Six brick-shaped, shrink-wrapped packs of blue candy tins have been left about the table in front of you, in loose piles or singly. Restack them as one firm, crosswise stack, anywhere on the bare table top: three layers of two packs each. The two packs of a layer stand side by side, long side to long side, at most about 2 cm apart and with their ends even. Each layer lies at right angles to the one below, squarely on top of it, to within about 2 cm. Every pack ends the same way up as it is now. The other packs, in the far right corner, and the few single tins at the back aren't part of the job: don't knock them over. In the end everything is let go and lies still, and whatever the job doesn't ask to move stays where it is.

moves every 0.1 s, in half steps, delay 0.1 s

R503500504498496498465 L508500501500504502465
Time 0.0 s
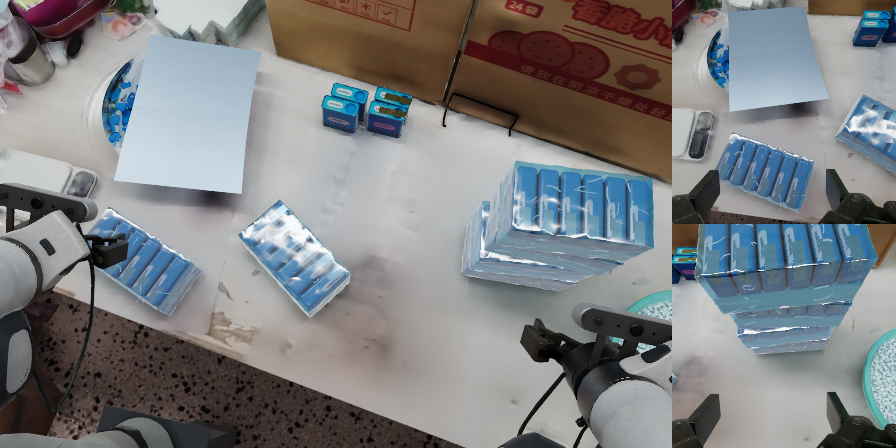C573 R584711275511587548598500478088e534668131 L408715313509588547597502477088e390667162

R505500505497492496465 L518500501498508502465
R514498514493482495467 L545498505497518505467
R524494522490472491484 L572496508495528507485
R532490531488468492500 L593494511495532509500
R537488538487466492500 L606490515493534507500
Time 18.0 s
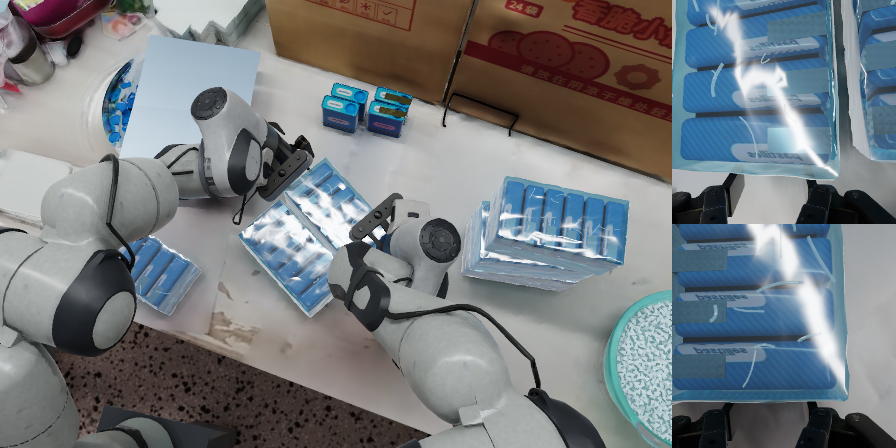C573 R522798323481597518575502566053e538651232 L481797366536593497427526437053e415665281

R500492474504494497500 L482498503502494498500
R498490474506496497500 L484498501502494498500
R498490474506496497500 L486498500502494498500
R498490476506496497500 L486500500502494498500
R498490476506494497500 L486500500502494498500
R498490476504494497500 L486500500502494498500
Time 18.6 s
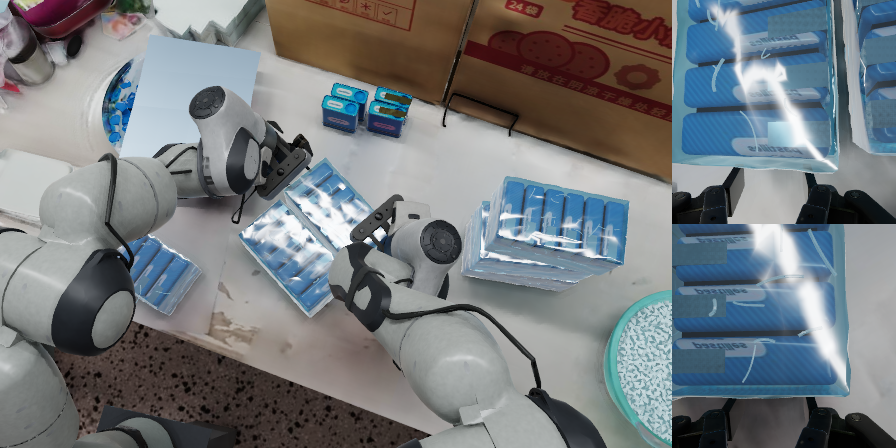C573 R522798322481597518575502566053e538651232 L480797366536593497427526437053e415665282

R498490476504496497500 L486500500502494498500
R498490476504496497500 L486500500502494498500
R498490476504496497500 L486500498500494498500
R498490476504496497500 L489500494
R498490476504496497500 L492500491
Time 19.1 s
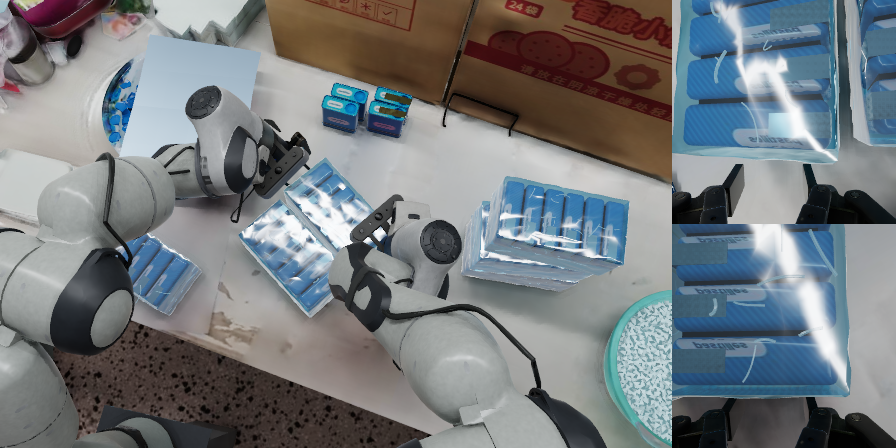C573 R522798322481597518575502566053e538651232 L479797367537593499429527435053e415665282

R498490476504496497500 L496500490
R498488478504496497500 L498500490
R497486482504496497500 L498500490
R498486488 L498498490
R499488492 L499496492
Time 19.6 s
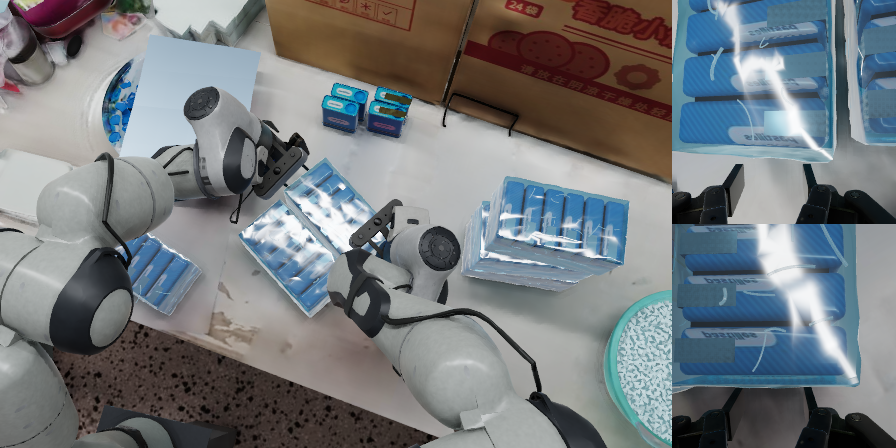C573 R522798320482597518574501567053e539650231 L479798367537593498429527435053e414665282

R499492494 L499494494
R497494496 L499492496
R497494496 L499492496
R497494496 L499492496
R497494496 L499492496
R497494496 L497494496
R497494496 L497496496
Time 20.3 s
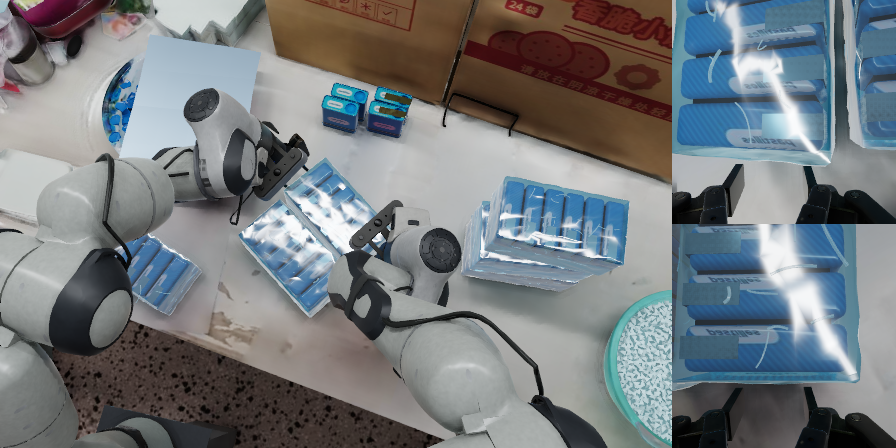C573 R522797320482597519574501567053e539650230 L479797366537593499429527435053e414665281

R497494496
R497496496
hold
hold
R504500501
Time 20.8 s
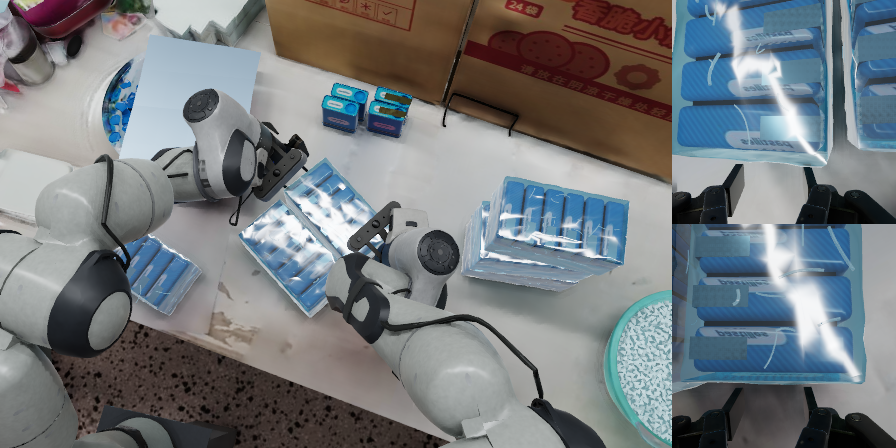C573 R521797319482597519574500568053e539649229 L479797366537593499429527435053e414664281

R506500501
R506500501
R514472489 L486470512
R522444476 L473442523
R508412472 L460412515
R482390466 L452390502496500501500
R447390462498500502500 L432392483495498505500
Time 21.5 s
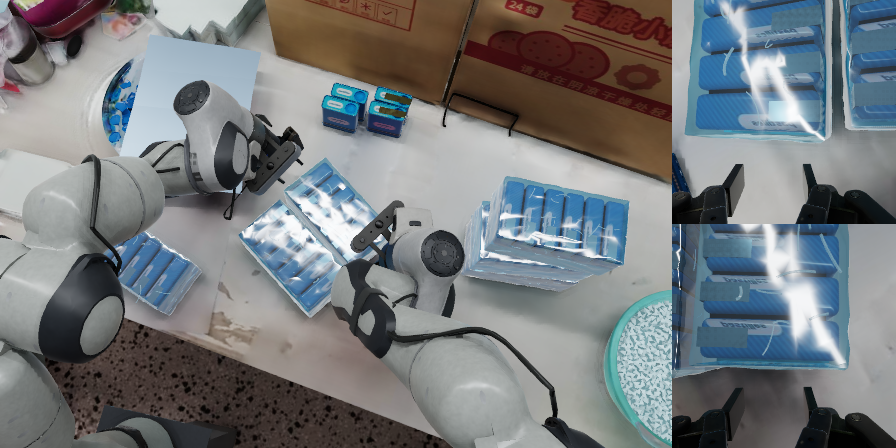C573 R523788318484597520572498569053e542646222 L474788369537593500430528434053e412660277

R424400460 L415404465491496508500
R419430463498498500500 L403434455489494510500
R422458468498498500500 L397460454488492512500
R427478478498498498500 L400476460488492512500
R428490484497496496500 L401488466488492514500
